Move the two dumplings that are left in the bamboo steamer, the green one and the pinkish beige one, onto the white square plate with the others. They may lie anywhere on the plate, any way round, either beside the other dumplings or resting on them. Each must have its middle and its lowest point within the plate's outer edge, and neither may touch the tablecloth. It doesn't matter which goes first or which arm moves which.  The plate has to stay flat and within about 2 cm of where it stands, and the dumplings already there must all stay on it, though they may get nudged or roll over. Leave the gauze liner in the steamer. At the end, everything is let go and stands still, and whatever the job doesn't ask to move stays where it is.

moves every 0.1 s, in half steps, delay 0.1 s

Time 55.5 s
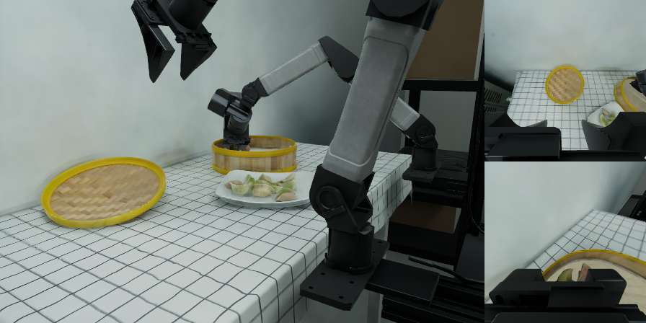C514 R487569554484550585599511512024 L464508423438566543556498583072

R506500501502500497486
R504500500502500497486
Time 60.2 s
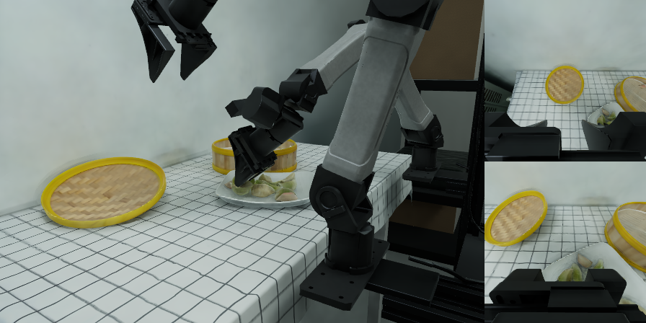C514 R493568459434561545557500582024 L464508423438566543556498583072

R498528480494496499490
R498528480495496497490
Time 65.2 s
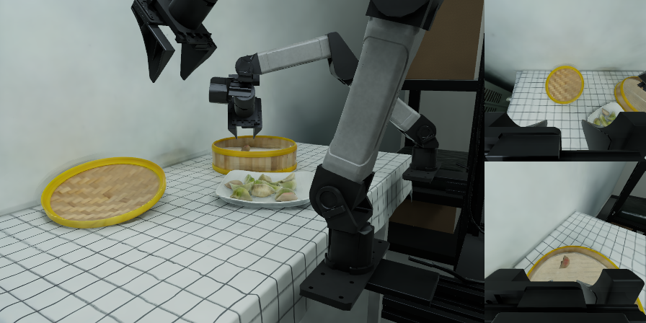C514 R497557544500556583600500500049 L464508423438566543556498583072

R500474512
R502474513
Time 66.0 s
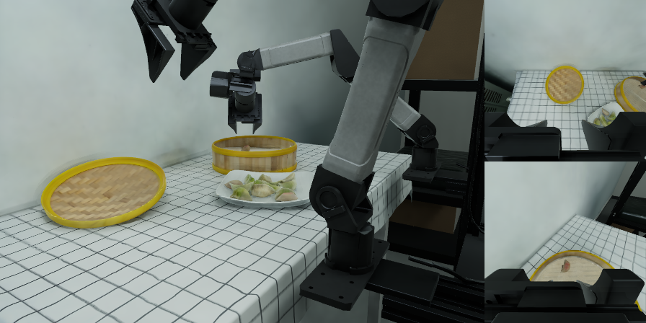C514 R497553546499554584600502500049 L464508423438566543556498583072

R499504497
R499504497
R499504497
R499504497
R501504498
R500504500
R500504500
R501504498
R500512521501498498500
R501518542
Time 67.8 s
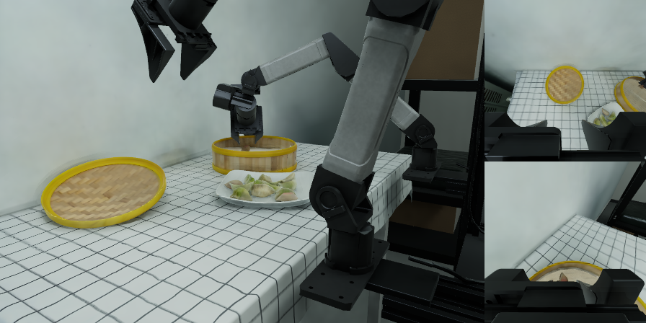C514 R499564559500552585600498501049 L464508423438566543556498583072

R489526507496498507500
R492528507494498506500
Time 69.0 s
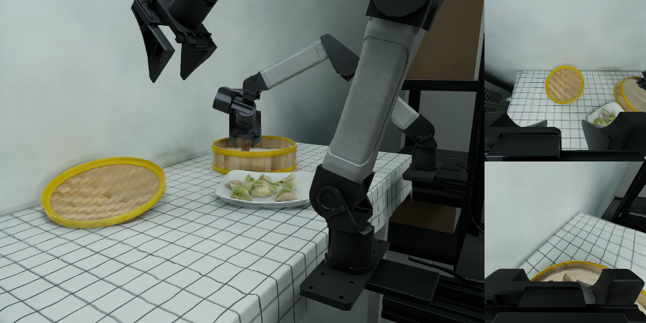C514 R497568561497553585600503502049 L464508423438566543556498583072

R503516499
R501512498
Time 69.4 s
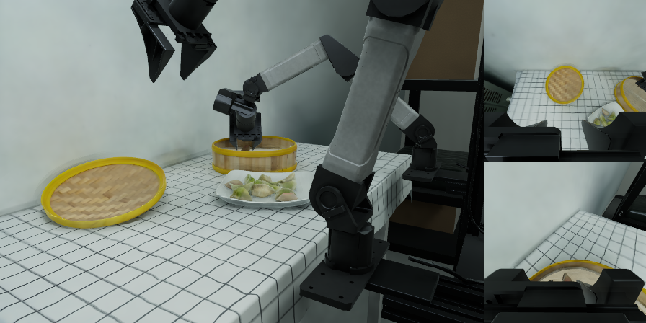C514 R497569561497554584600502502049 L464508423438566543556498583072

hold
hold
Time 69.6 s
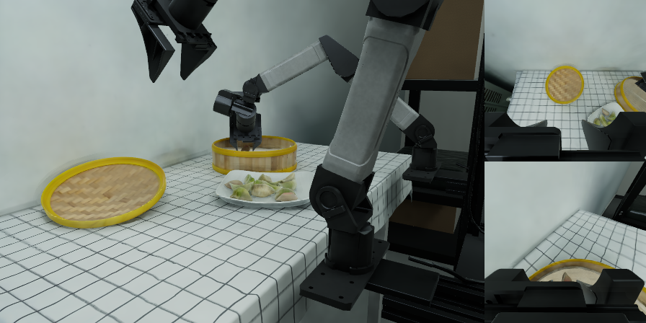C514 R497570561497554584600502502049 L464508423438566543556498583072

R500500500500500500460
R500500500500500500460
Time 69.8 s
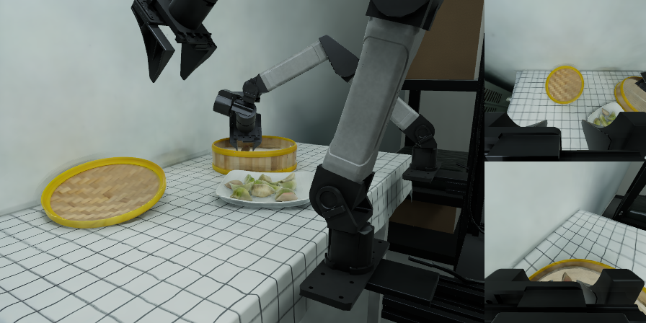C514 R497570561497554584600502502043 L464508423438566543556498583072

R500500500500500500471
R500500500500500500485
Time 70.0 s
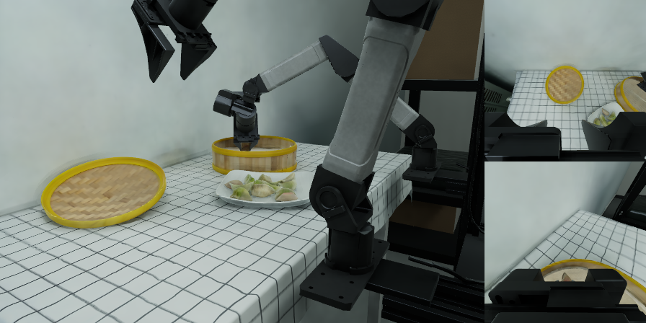C514 R497570561497554584600502502024 L464508423438566543556498583072

R500500500500500500485
R500500500500500500485
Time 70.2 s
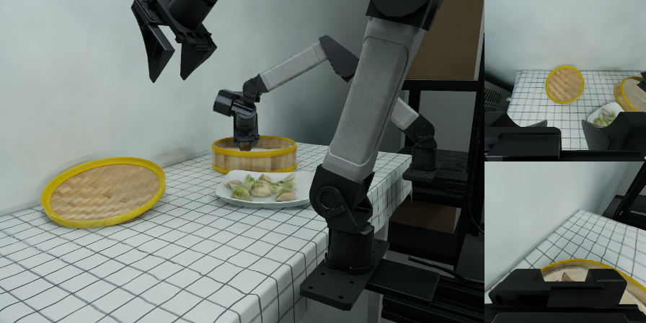C514 R497570561497554584600502502024 L464508423438566543556498583072

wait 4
R503482495502500504490
R505464487503500506490
R509432477506500513490
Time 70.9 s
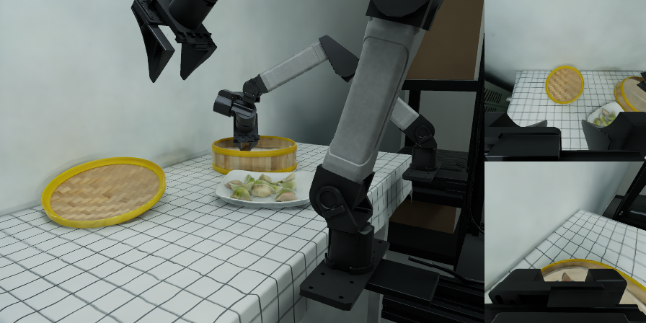C514 R497570561497554584600502502024 L464508423438566543556498583072

R514400471508500518490
R517370443508500518490
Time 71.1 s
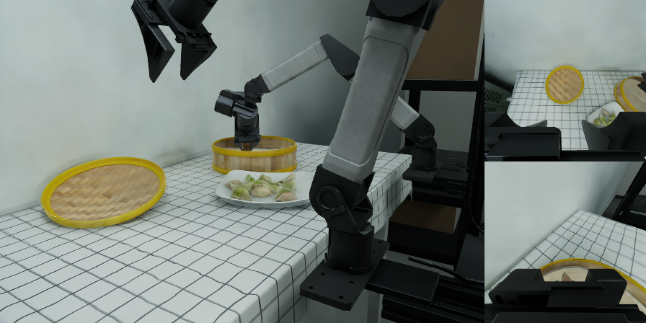C514 R499570560497554584600502502024 L464508423438566543556498583072

R516344421510502519490
R523358396506490513490
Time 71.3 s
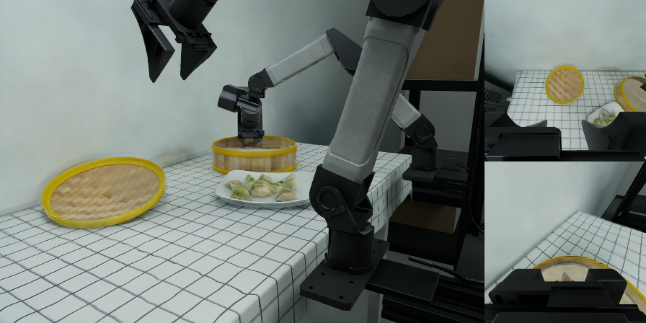C514 R500564555495554584600504503024 L464508423438566543556498583072

R534384381503478506490
R548420373501468498490
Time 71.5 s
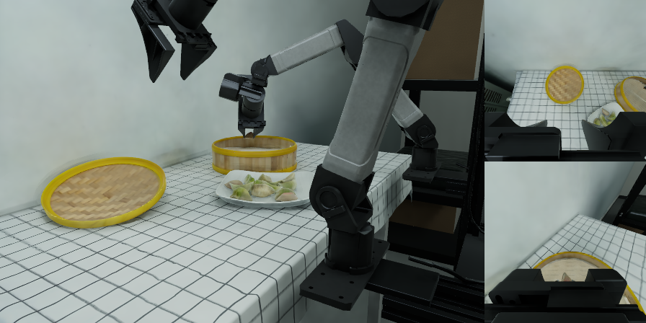C514 R500555546490553584600507507024 L464508423438566543556498583072

R553446372499464495490
R547462370497460494490
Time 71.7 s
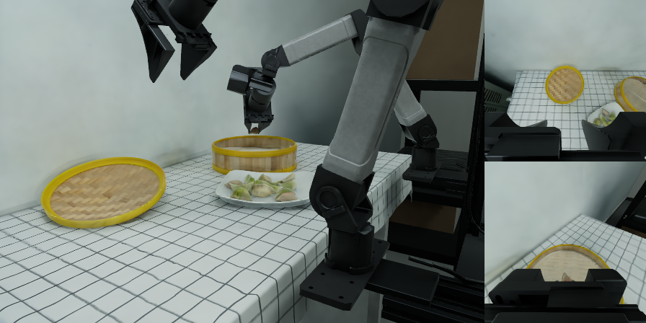C514 R504551536484553583599505516024 L464508423438566543556498583072

R540468366494456494490
R537466364490454497490
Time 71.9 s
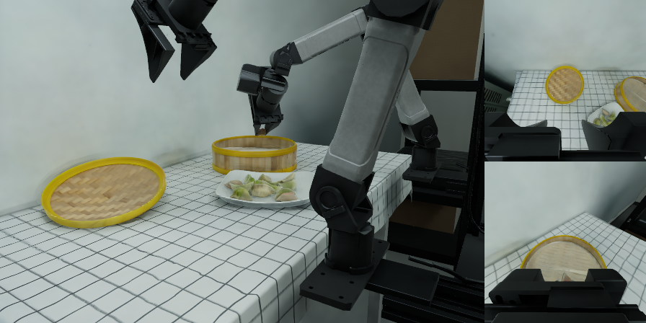C514 R509551525477555581596500527024 L464508423438566543556498583072

R533462362488454500490
R532462361486454501490
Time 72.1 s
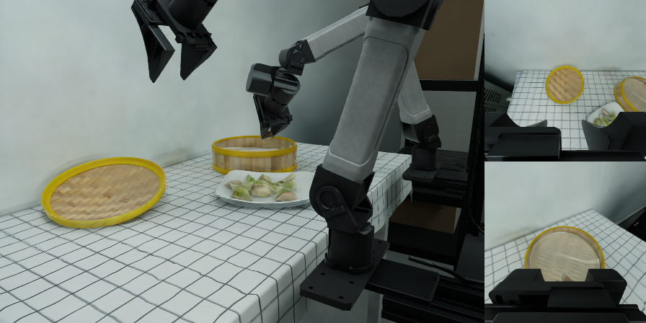C514 R512551514470557576592497539024 L464508423438566543556498583072

R533466362486454501490
R536470362487454499490
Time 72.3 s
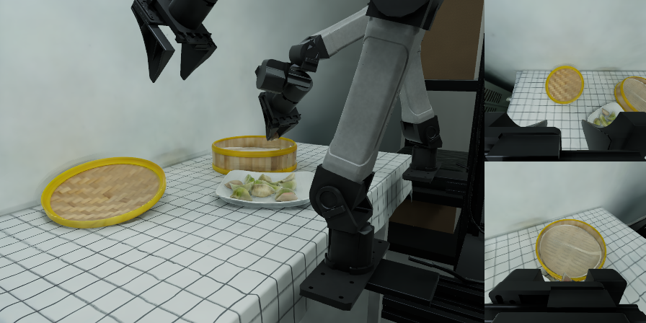C514 R515550503461560570586497550024 L464508423438566543556498583072

R538474363488454500490
R538488367487456502490
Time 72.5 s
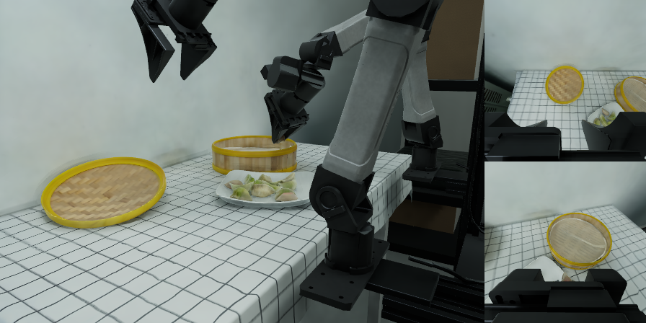C514 R518550491454562563579496561024 L464508423438566543556498583072

R538502374487458502490
R530524397487460502490
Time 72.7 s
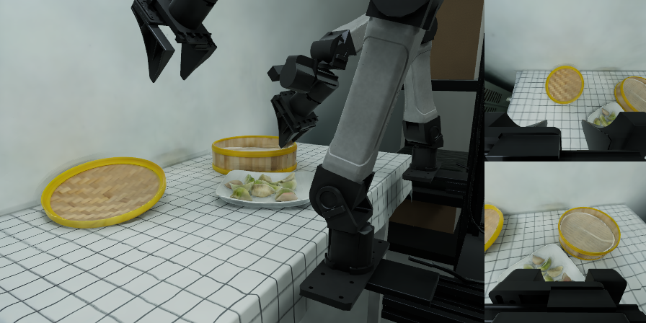C514 R521552481448564556571496570024 L464508423438566543556498583072

R518540413488464505490
R508548435489474507490
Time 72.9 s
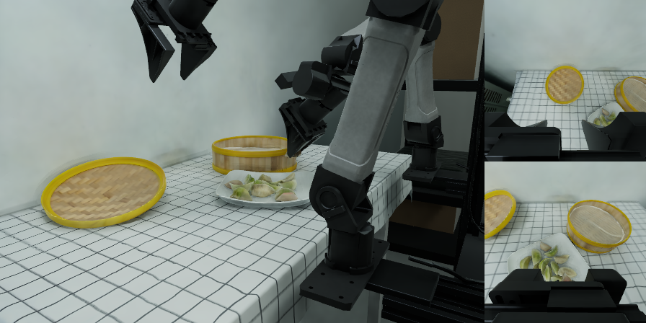C514 R525556473444566550563495578024 L464508423438566543556498583072

R496546447487484511490
R487542455488490514490
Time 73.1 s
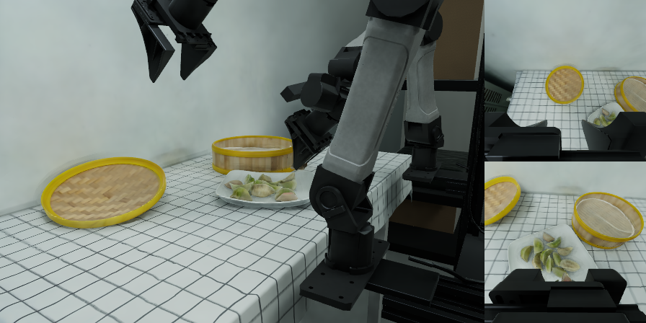C514 R527562470442568545558495581024 L464508423438566543556498583072

R486546464490494510490
R490544473493496508490
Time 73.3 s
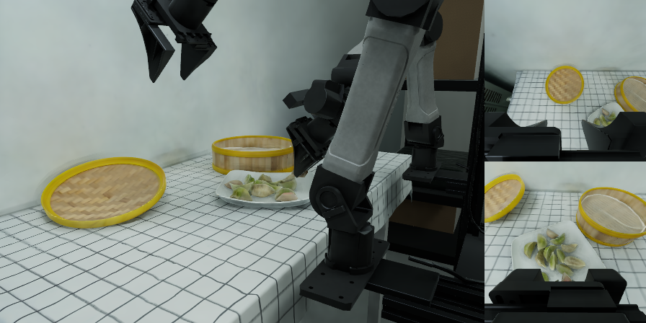C514 R527566467440567543556498583024 L464508423438566543556498583072

R491536476493498508490
R490520478493498508490
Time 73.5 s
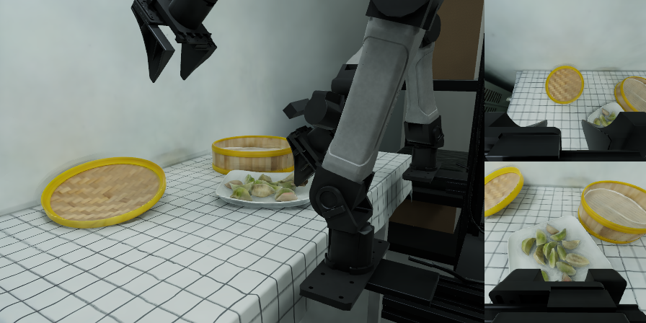C514 R527571467440568542556498583024 L464508423438566543556498583072

R489512480493500508490
R489502482494500506490
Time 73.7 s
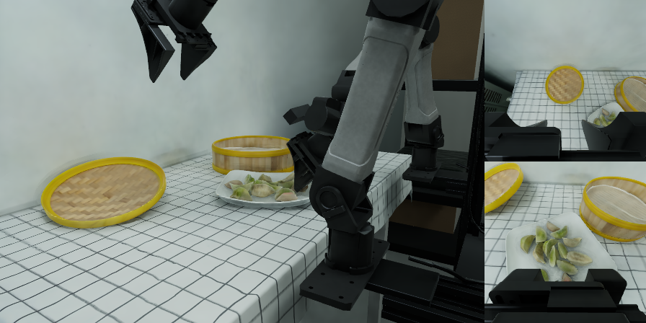C514 R527574466439567542555498583024 L464508423438566543556498583072

R493496484496500507490
R496492486496500507490
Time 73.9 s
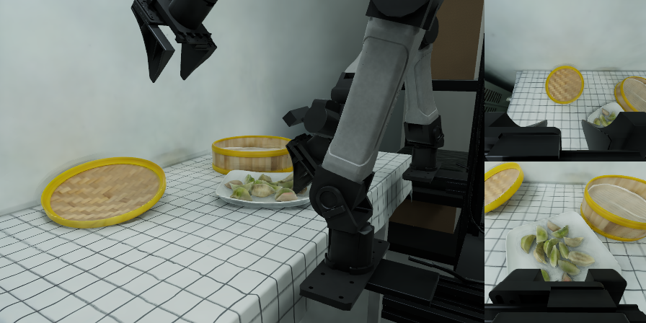C514 R527575465439567542555499583024 L464508423438566543556498583072

R495490488496500507490
R496490491497500505490
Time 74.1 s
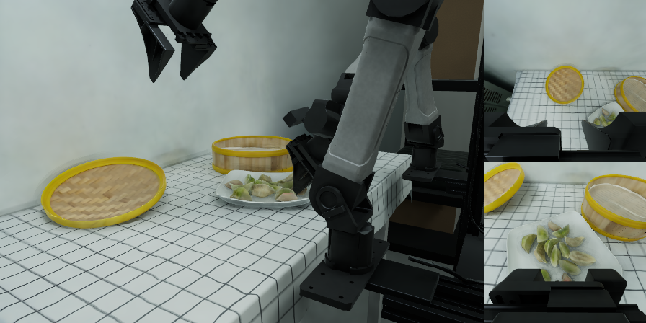C514 R526575465438567541555499583024 L464508423438566543556498583072

R496490491
R497490494
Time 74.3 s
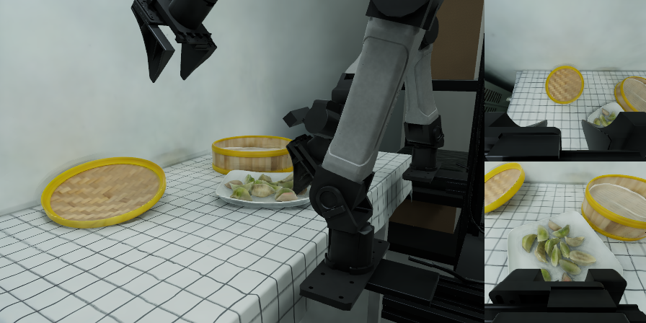C514 R526575465438567541555499584024 L464508423438566543556498583072

R497490494
R496492495
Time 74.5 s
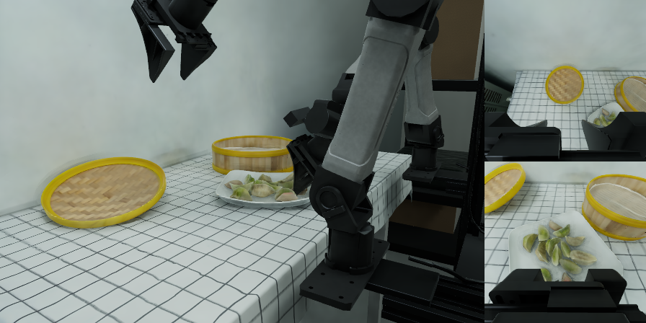C514 R527575464438567541555500584024 L464508423438566543556498583072

R496492500
R497492501
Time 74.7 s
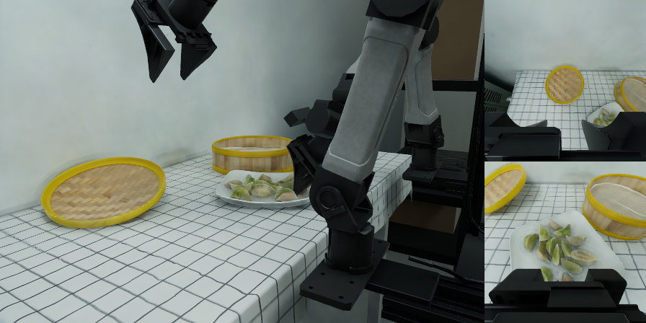C514 R526575464438567540555501584024 L464508423438566543556498583072

R497492501
R497492501
R497492501
R497492501
R497492501
R497492501
R497494501
R498496499
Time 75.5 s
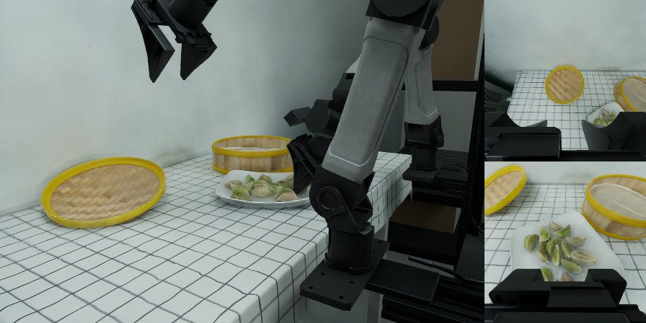C514 R526574464437567541555501583024 L464508423438566543556498583072

hold
hold
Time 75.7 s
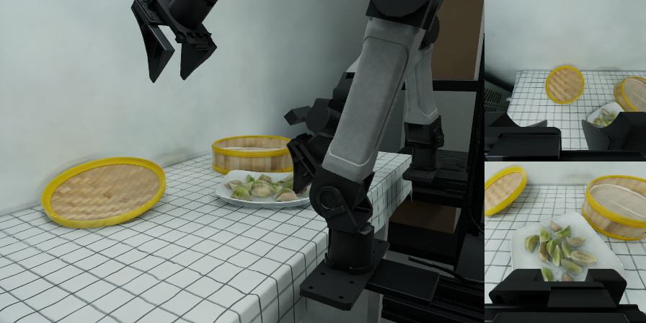C514 R526574464437566541555501583024 L464508423438566543556498583072

hold
R500498500500500500517
R500498500500500500517
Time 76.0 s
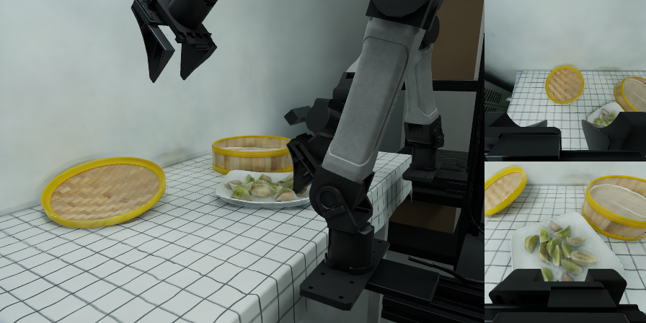C514 R526574464437566541555501583025 L464508423438566543556498583072

R500500500500500500516
hold
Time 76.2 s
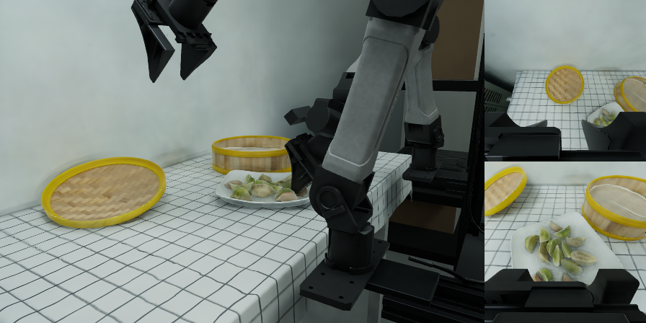C514 R526574464437566541555501583042 L464508423438566543556498583072

hold
hold
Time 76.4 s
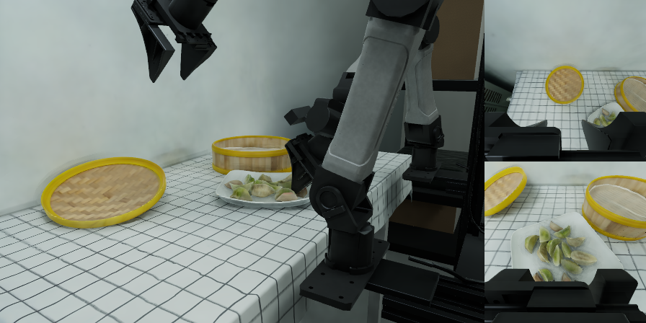C514 R526574464437566541555501583041 L464508423438566543556498583072

hold
R498474499496500507500
R498450499493500512500
R501412505491500516500
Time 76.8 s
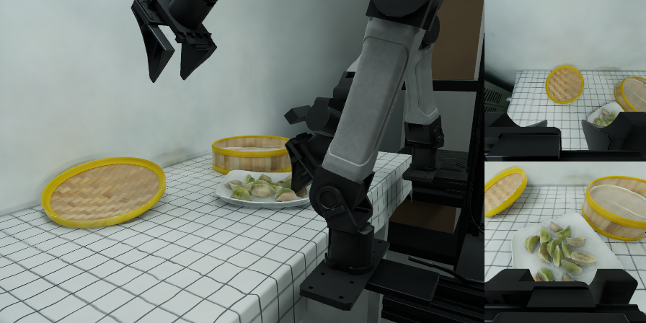C514 R526572464436566540555503583041 L464508423438566543556498583072

R505392515493500517500
R517396547498500508500
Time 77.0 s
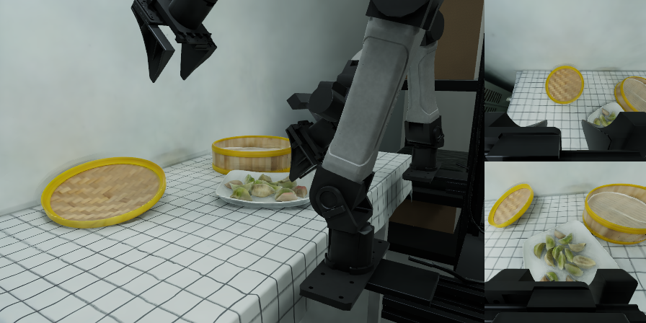C514 R525563463432563537555511583041 L464508423438566543556498583072

R524406574
R532440609509498489500
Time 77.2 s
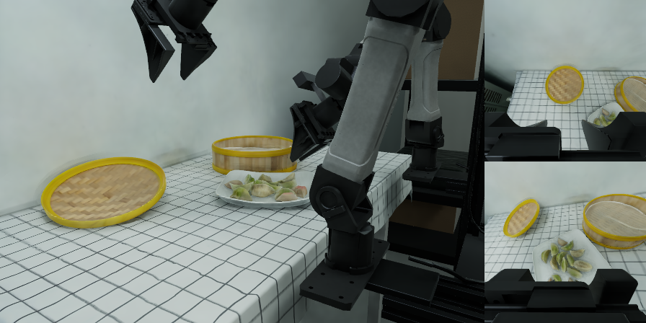C514 R525552465428560535554517582041 L464508423438566543556498583072

R540472634513498482500
R547510638514494476500
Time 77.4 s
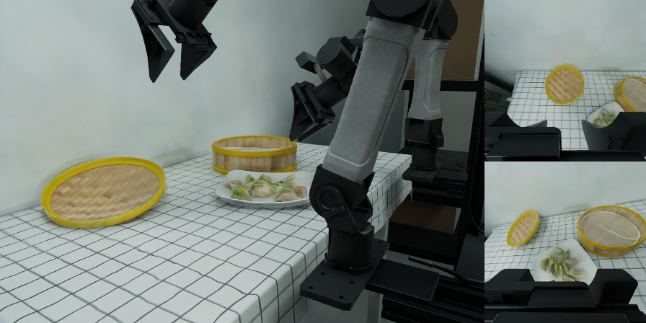C514 R525543473427558536556519581041 L464508423438566543556498583072

R550530629514490471500
R542534607511486474500
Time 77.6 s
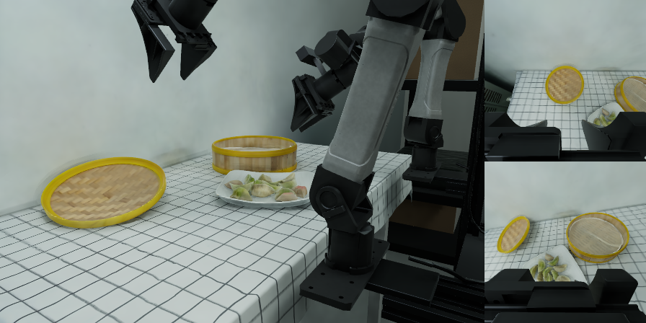C514 R529542486430559540558516580041 L464508423438566543556498583072

R534528589509484477500
R524522567504484481500
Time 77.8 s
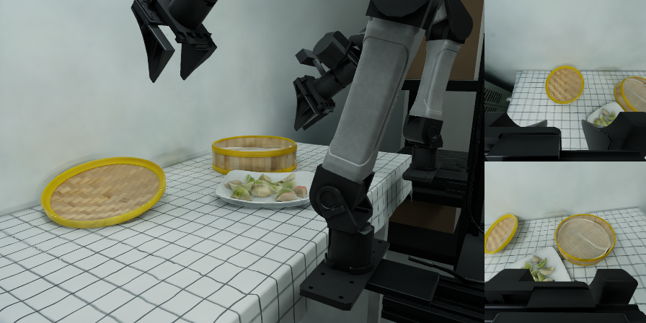C514 R532542496433561542560510580041 L464508423438566543556498583072

R518520552503484483500
R512520535503486483500
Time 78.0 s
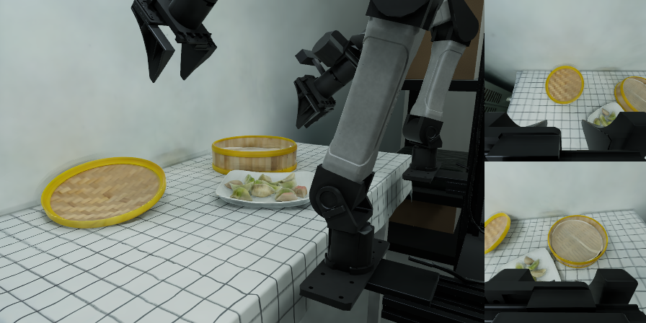C514 R534542503435563542559508580041 L464508423438566543556498583072

R512524523503486483500
R509526508502488485500
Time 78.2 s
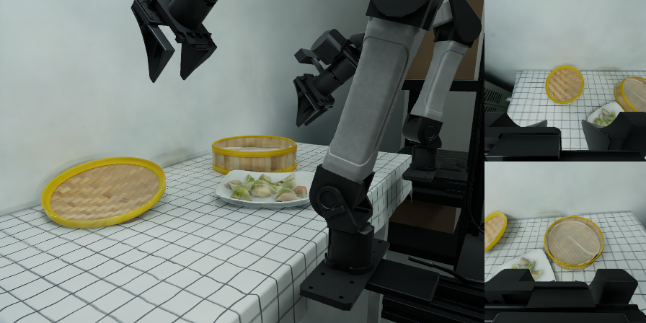C514 R534542506435564542559506581041 L464508423438566543556498583072

R507524500502490489500
R506524497501492491500
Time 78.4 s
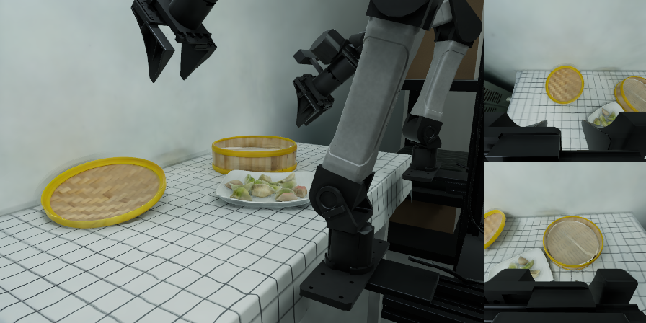C514 R534542507436564542557505582041 L464508423438566543556498583072

R506522497501492491500
R506522497499494490500
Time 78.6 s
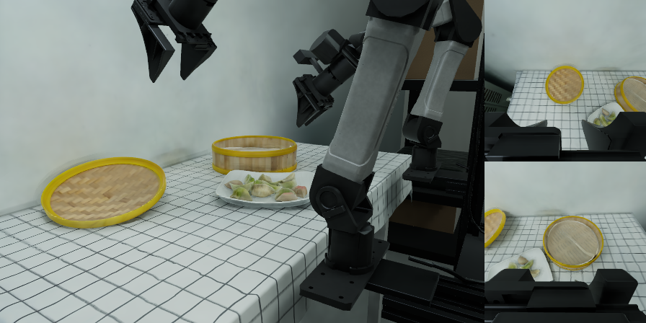C514 R534542507436564541557504582041 L464508423438566543556498583072

R506522497498494492500
R506522497500496493500
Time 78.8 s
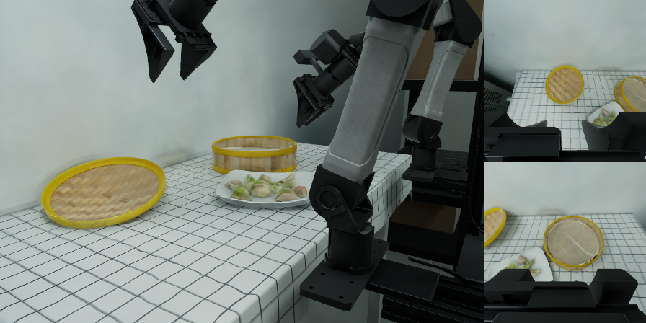C514 R534542507435565541556504583041 L464508423438566543556498583072

R505520499500498493500
R503512499
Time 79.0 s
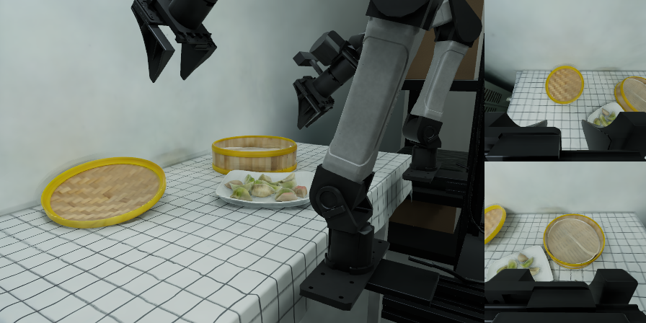C514 R535544507436566540555503583041 L464508423438566543556498583072

R498506499
R499506502
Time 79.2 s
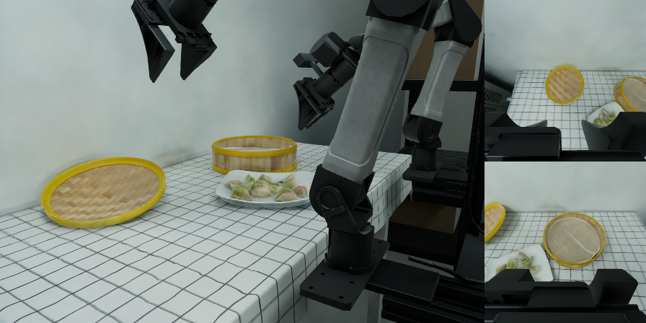C514 R535544507436567539555503584041 L464508423438566543556498583072

R499504502
hold
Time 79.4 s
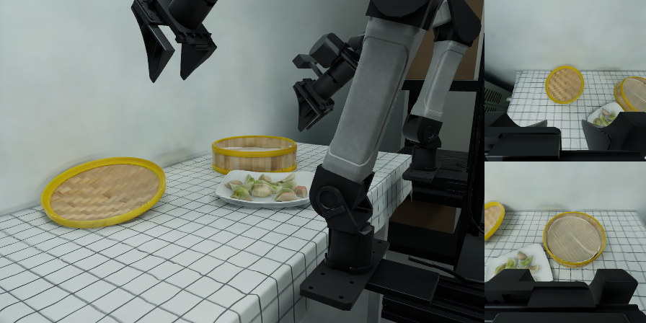C514 R535545507437567539555502584041 L464508423438566543556498583072

hold
hold
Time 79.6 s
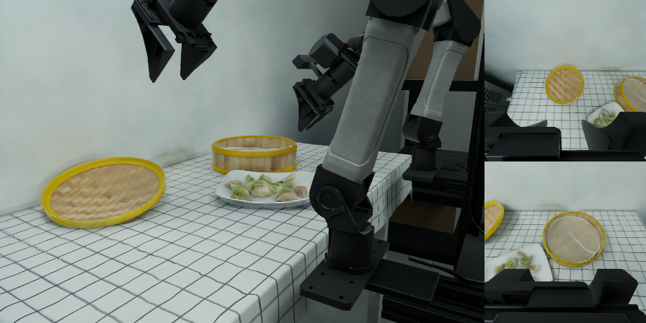C514 R535545507437567539555502584041 L464508423438566543556498583072

hold
hold
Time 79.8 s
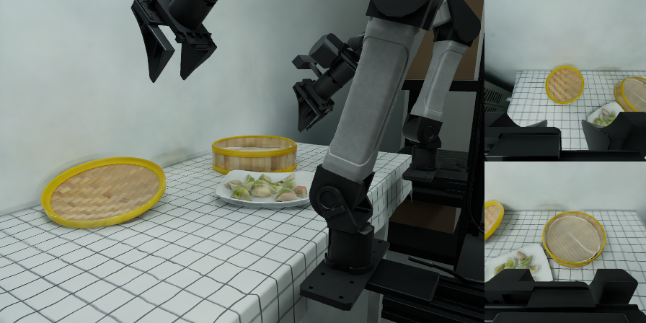C514 R535545507437567539555502584041 L464508423438566543556498583072

hold
hold
